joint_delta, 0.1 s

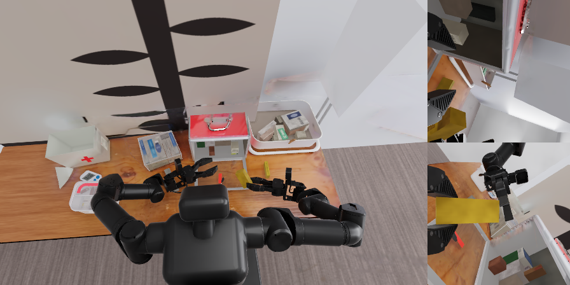R joints 39 -79 12 -104 -78 -19 53, 308 -227 138, 30 94 -18, 78 -35 -52, 37. L joints 110 133 57 -102 77 -38 -5, 414 -46 179, 40 -91 -10, -86 -41 29, 59. Camera -146 -41 1357, 51 -1 -86, -6 -100 -2

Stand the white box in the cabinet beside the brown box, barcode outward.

R215648569576635636616495 L498523520589569485273501
